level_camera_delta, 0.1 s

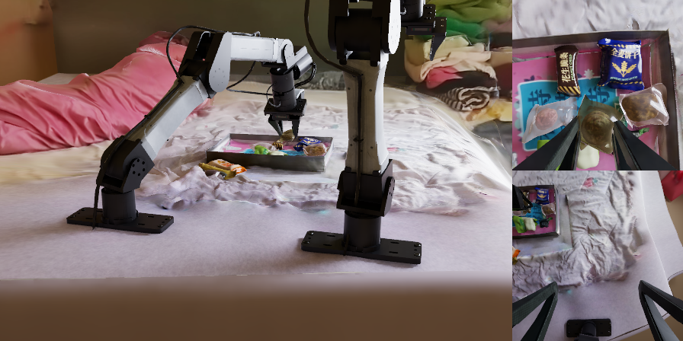R 293 110 1148, 14 88 46, 96 -1 -28, 98. L 85 353 1492, 13 92 37, 96 -2 -28, 37. Camera 420, 0 29 96, 100 0 0

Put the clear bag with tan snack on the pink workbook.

R500500500500500500501 L500509498498500501495
